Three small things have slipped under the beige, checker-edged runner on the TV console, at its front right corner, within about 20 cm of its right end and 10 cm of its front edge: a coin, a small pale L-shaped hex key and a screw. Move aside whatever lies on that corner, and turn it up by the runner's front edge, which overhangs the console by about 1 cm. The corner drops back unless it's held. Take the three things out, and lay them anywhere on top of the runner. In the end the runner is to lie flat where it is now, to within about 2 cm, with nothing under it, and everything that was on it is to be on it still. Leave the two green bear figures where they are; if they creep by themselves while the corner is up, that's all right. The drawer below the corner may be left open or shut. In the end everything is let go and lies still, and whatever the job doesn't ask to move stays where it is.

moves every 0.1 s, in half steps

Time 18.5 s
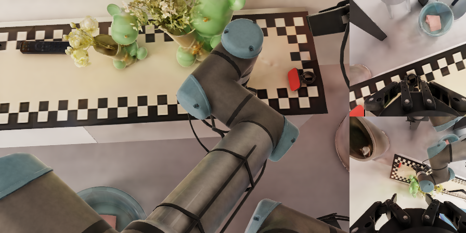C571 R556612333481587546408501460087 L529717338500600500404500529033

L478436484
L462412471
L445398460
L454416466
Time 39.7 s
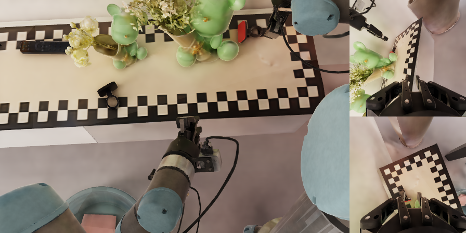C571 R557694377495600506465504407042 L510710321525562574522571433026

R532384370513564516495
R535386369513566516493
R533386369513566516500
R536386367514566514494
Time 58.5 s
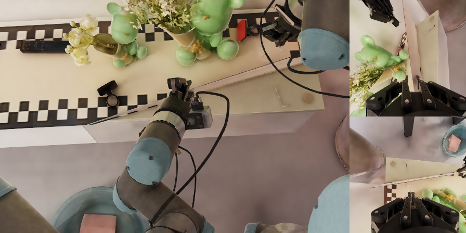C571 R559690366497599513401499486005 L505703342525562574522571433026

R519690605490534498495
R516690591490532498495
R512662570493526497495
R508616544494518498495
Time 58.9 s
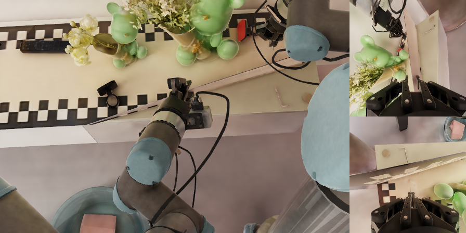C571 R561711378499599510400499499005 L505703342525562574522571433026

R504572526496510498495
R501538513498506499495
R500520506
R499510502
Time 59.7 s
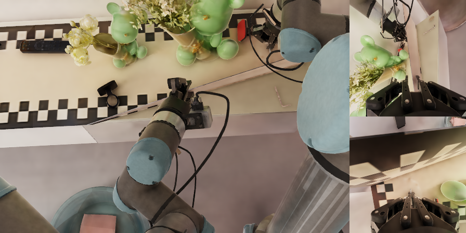C571 R561718380500600509400500503005 L505703342525562574522571433026

hold
hold
R500498500500500500514
R500498500500500500513
R500496500500500500513
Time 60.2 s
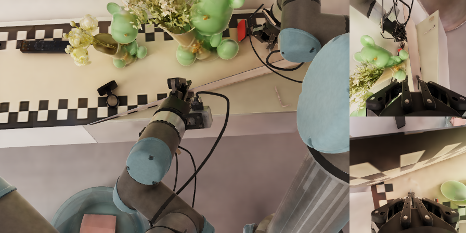C571 R561718380500600509400500503007 L505703342525562574522571433026

R500496500500500500513
R500496500500500500508
R500496500
R500474500
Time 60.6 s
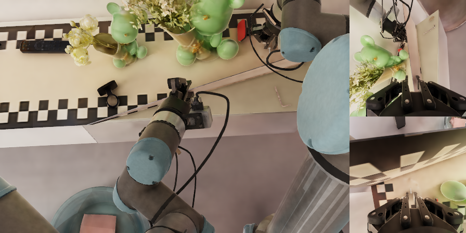C571 R561718380500600509400500503018 L505703342525562574522571433026

R501452498
R503410493
R503376488
R507354468500494500500
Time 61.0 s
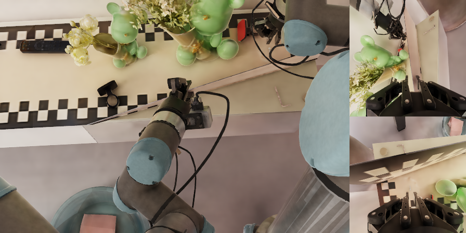C571 R561711380500600509400500503018 L505703342525562574522571433026

R511342448502490501500
R513346423502484501500
R515352402504478502500
R514364382504474502500
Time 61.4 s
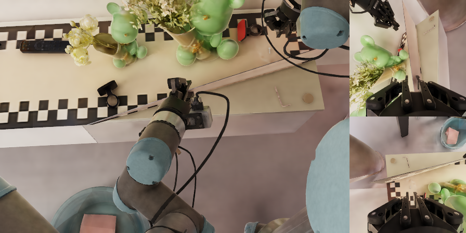C571 R563689372500600510400500497018 L505703342525562574522571433026

R515372370504470500500
R516380362504468500500
R512412392504476500500
R514414389504476502500
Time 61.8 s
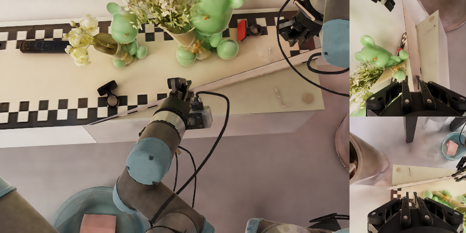C571 R564675357498599512401500485018 L505703342525562574522571433026

R514414387504474502500
R517406375504472502500
R513426401504478502500
R508448430502484501500
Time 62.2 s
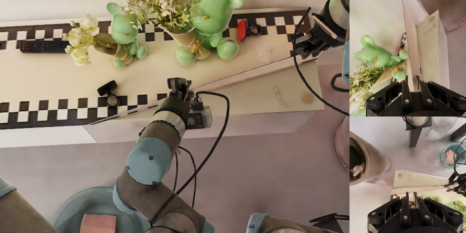C571 R566664344497599513403500475018 L505703342525562574522571433026

R504472458502490501500
R502488479
R500496489
R500502496
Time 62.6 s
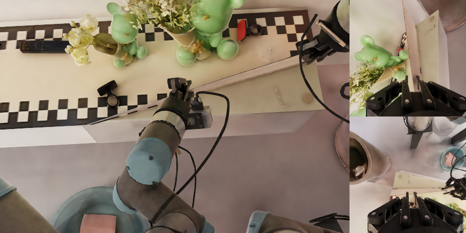C571 R567661340496599514404500471018 L505703342525562574522571433026

hold
hold
hold
hold
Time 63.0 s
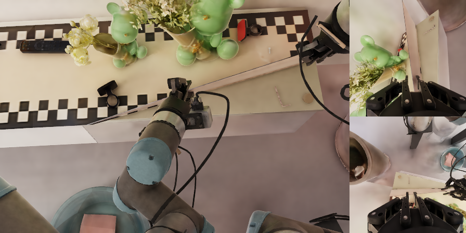C571 R567662339496599514404500471018 L505703342525562574522571433026

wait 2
R502508505
R504532512
R506570522
R507612529
R509652530
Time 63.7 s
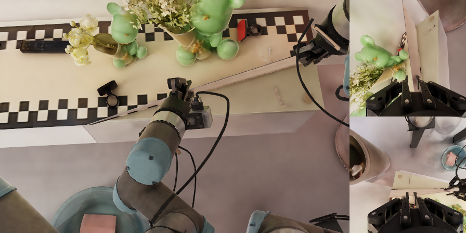C571 R567667341496599514404500471018 L505703342525562574522571433026

R507682525
R504702512
R499706497
R495698481
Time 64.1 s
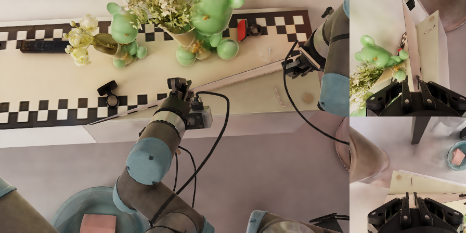C571 R568692345496599514404500471018 L505703342525562574522571433026

R493676471
R490646466
R491606468
R495568476
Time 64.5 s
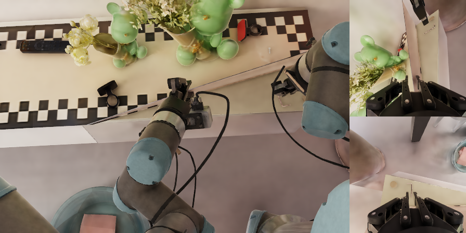C571 R567710341496599514404500471018 L505703342525562574522571433026

R495538485
R499520491
R500508496
R501504498
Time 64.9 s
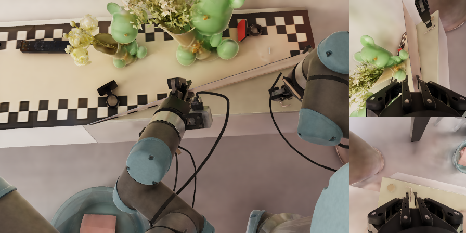C571 R567714340496599514404500471018 L505703342525562574522571433026

hold
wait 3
R499504502
R497508503500502500500
R496512505
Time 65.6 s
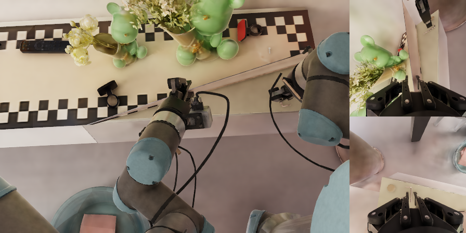C571 R567715340496599514404500471018 L505703342525562574522571433026

R497510503
R497510503
R497510503
R497510503500502500500
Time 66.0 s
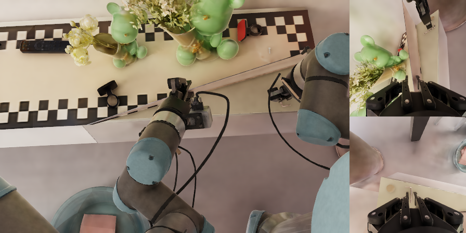C571 R566716340496599514404500472018 L505703342525562574522571433026

R495510502
R495510502
R497508503
R497508503
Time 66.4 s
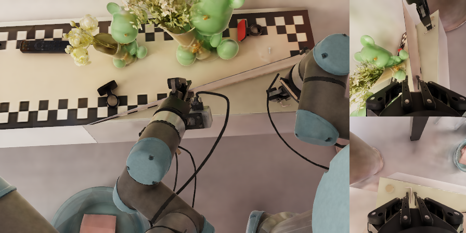C571 R566717341496599514404500473018 L505703342525562574522571433026

R497508503500502500500
R497508503
R497508503
R497508503
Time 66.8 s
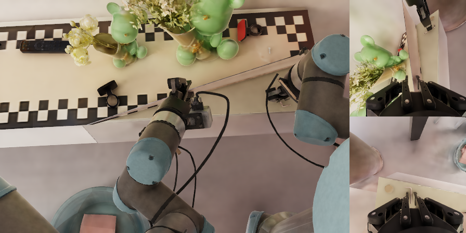C571 R566718341496599514404500473018 L505703342525562574522571433026

R497506503
R497506501
R497506501
R497506501
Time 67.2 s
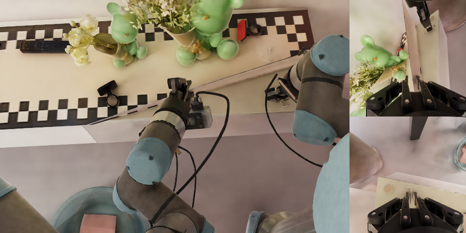C571 R566719341496599514404500474018 L505703342525562574522571433026

R498506499
R498506499
R498506499
R500504500
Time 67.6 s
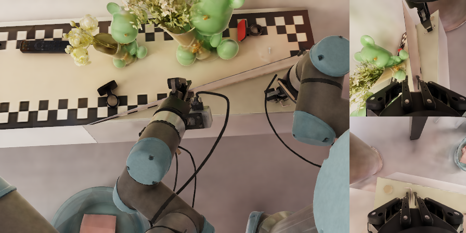C571 R566720341496599514404500474018 L505703342525562574522571433026

hold
hold
hold
hold
R498500499500502500482
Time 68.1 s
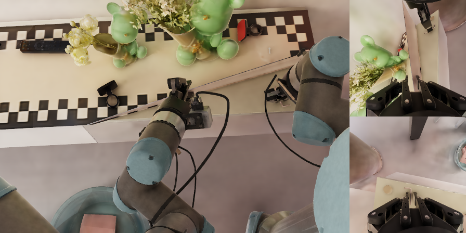C571 R566720341496599514404500474018 L505703342525562574522571433026

R498500499500502500482
R500500500500502500482
hold
R500500500500500500491
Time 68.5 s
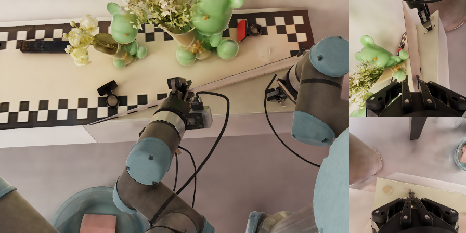C571 R566720341496599514403500474002 L505703342525562574522571433026

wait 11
R501488498
R501476498
R503438488
R506404481
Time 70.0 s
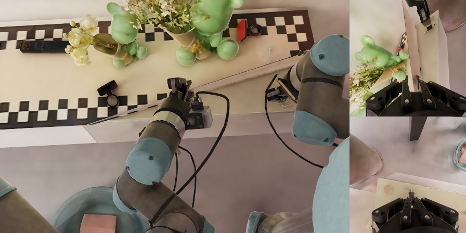C571 R565717340496599513403500474002 L505703342525562574522571433026

R508372480
R510350480
R511338500
R509332519
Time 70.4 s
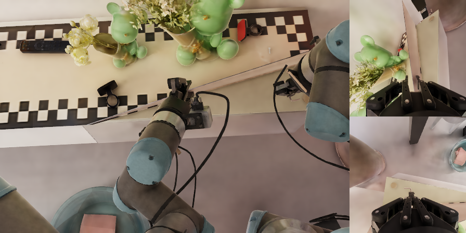C571 R567701339496599513403500474002 L505703342525562574522571433026

R507332540
R505332556
R505334567
R502334572
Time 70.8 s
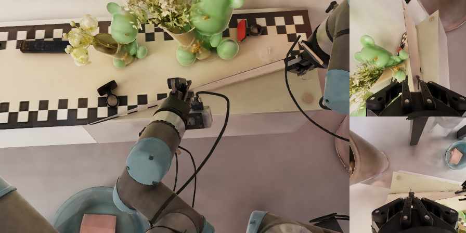C571 R567684344496599514403500474002 L505703342525562574522571433026

R502374557
R501412539
R500450522
R500474511
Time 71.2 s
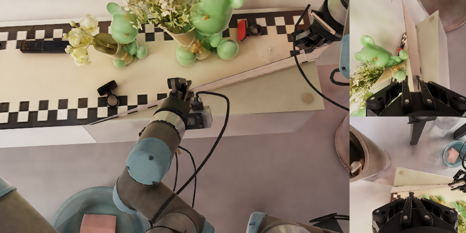C571 R568669350496599514403500474000 L505703342525562574522571433026

R500488504
R501494503
hold
R500500500
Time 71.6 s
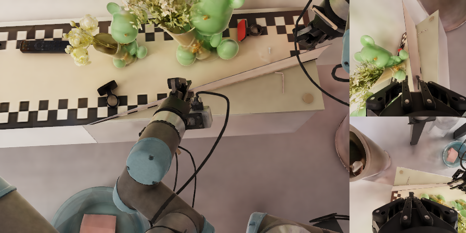C571 R568667351496599514403500474000 L505703342525562574522571433026

R500500500
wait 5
R500510500
R504530502502504501500
R505562504504510500500
R509596504508516501500
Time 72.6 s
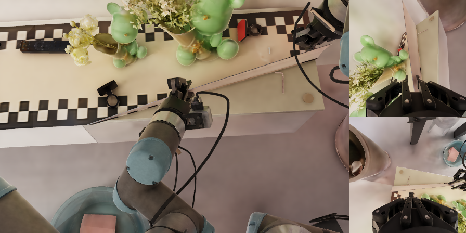C571 R568670351496599515403500476000 L505703342525562574522571433026

R512628498511522500500
R511650489513526501500
R508664475514530502500
R506666459514532502500
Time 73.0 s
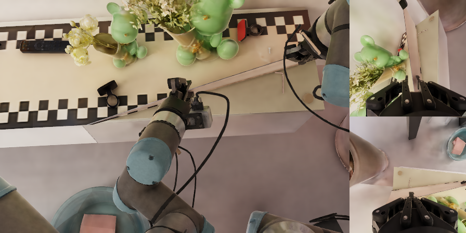C571 R569687351498598520401501485000 L505703342525562574522571433026

R501658446516534502500
R498642436516532502500
R495620433514528502500
R495596435513524501500
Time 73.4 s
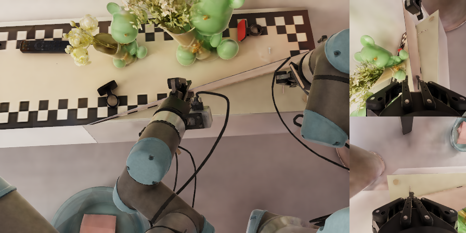C571 R569705344500597526400500499000 L505703342525562574522571433026

R494568448508518501500
R496542464506512500500
R498524478504508502500
R500512489
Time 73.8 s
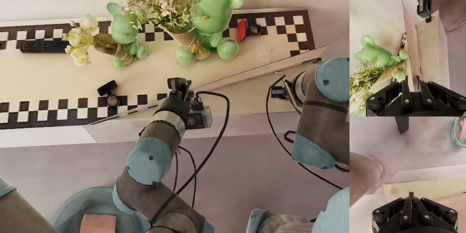C571 R568711339501596529400500505000 L505703342525562574522571433026

R500506494
hold
hold
hold
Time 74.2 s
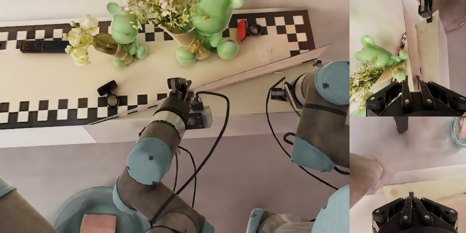C571 R568712338501596529400500505000 L505703342525562574522571433026

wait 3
R501502509
R500506515
R500508522500500500514
R500508526501500498505
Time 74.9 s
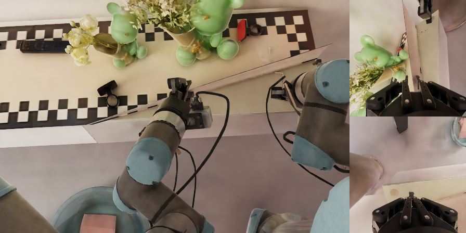C571 R568713339501596529400499506000 L505703342525562574522571433026

R499510528501500498507
R501510529501500498507
R501510529
R500510530
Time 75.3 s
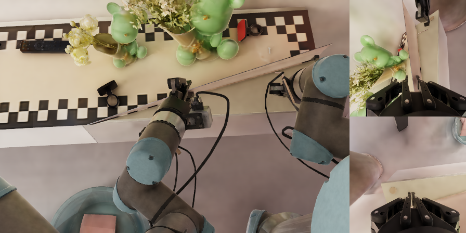C571 R569714343502596529400500506006 L505703342525562574522571433026

R501510529500498500506
R499510528500498500505
R499508523500498500505
R500508522500500500508
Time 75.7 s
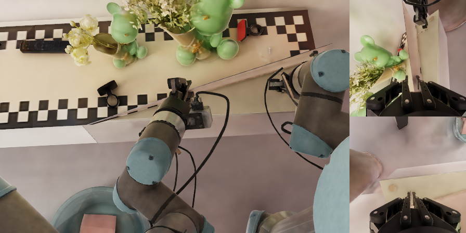C571 R569715346501596529400500505011 L505703342525562574522571433026

R499508519500500500505
R499506519
R500504515
R500504515
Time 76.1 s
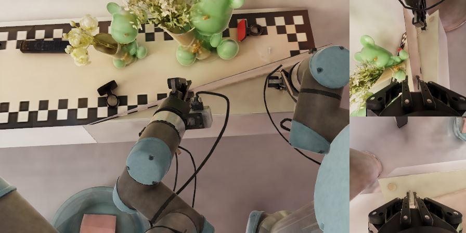C571 R569716348501596529400500506015 L505703342525562574522571433026

R501506513
R499506513
R499506513
R500506511
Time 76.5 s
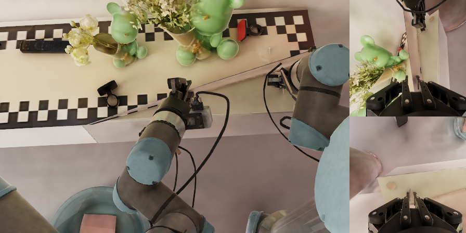C571 R569717349501596529400500506015 L505703342525562574522571433026

R501506509
R501506509
R500506506
R500506506
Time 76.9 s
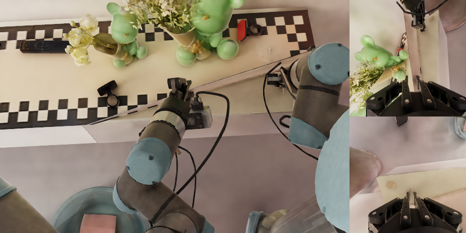C571 R569717350501596529400500506015 L505703342525562574522571433026

R500506506
R500506506
R500506506
R500504504
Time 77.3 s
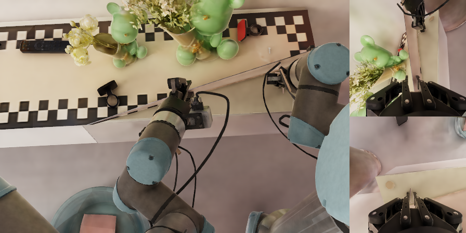C571 R569718350501596529400500506015 L505703342525562574522571433026

R500504504
R499504502
R499504502
R499506502
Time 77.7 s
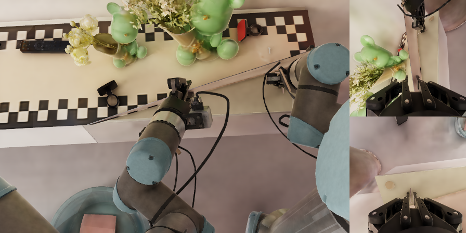C571 R569719351501596529400500506015 L505703342525562574522571433026

R500506500
R500506500
R500504500
hold
